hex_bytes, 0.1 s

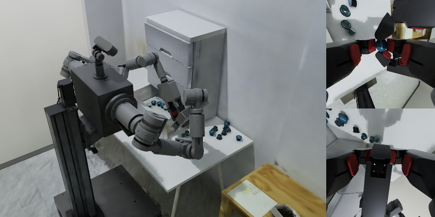R 119 1143 1508, -18 81 57, -79 23 -57, 7. L 123 1149 1496, 40 83 -40, 34 -54 -77, 19. Camera 1316, 0 56 83, 100 0 0

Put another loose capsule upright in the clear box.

800800800800800800FFF804802801800800800F0E
